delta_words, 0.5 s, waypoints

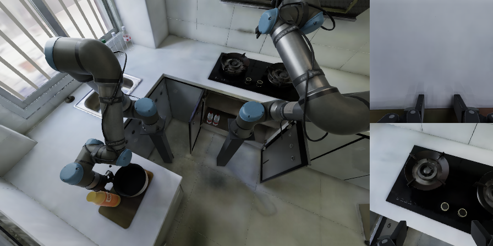R 438 464 841, 2 88 48, 100 1 -7, 88. L -458 869 120, 0 100 0, 37 0 93, 44. Camera 881, -3 85 52, 100 4 0

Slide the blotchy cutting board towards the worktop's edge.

L right 18 near 8 tipaway 0 close 1
